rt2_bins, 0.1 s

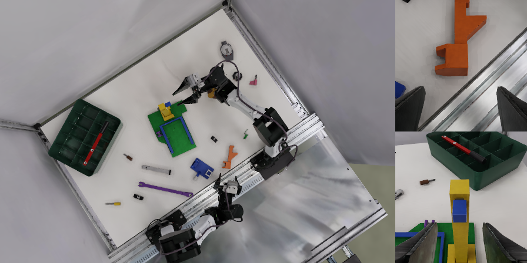R 440 -75 241, 17 99 0, 99 -17 -1, 45. L 34 -73 60, 66 -66 -35, -70 -72 5, 67. Camera 205 -15 1425, 6 -4 -100, -56 -83 0

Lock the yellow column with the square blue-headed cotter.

0 128 128 128 128 128 128 118 128 128 128 128 128 128 53
